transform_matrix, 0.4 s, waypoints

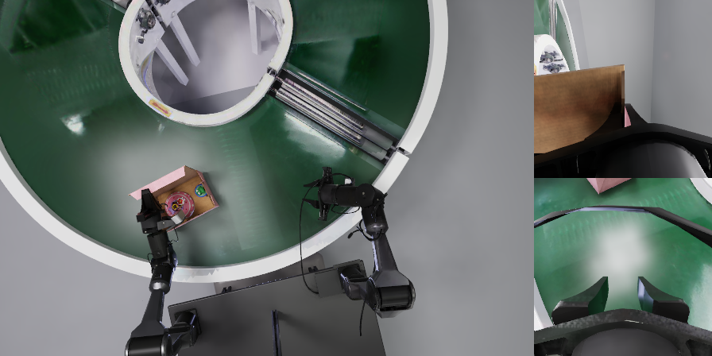R 341 -216 126, 23 63 -74, 94 -34 -1, 37. L 468 252 220, 97 -12 20, -21 -4 98, 2. Camera 380 -85 1189, 4 -2 -100, -26 -97 1
right matrix: 0.257 0.940 0.226 0.341 0.695 -0.342 0.633 -0.216 0.671 -0.006 -0.741 0.126; gripper: 0.037
left matrix: 0.109 -0.209 0.972 0.468 0.992 -0.044 -0.120 0.252 0.067 0.977 0.203 0.220; gripper: 0.002

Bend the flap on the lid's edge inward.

right matrix: 0.256 0.940 0.226 0.341 0.696 -0.341 0.632 -0.216 0.671 -0.005 -0.741 0.126; gripper: 0.038
left matrix: 0.126 -0.215 0.968 0.468 0.990 -0.034 -0.136 0.248 0.062 0.976 0.208 0.219; gripper: 0.000
